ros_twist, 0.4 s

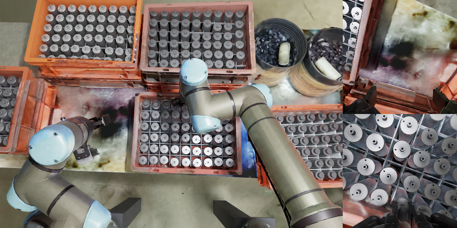R 516 -30 126, 0 0 -100, -37 93 1, 17. L 404 296 264, 33 12 -94, -33 94 0, 88. Camera 268 11 1013, 22 3 -97, 2 -100 -2

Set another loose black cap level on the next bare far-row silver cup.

right_twist: {linear: {x: 0.001, y: 0.000, z: -0.045}, angular: {x: 0.00, y: 0.00, z: 0.00}}
right_gripper: {position: 0.000}
left_twist: {linear: {x: 0.000, y: 0.000, z: 0.000}, angular: {x: 0.00, y: 0.00, z: 0.00}}
left_gripper: {position: 0.087}
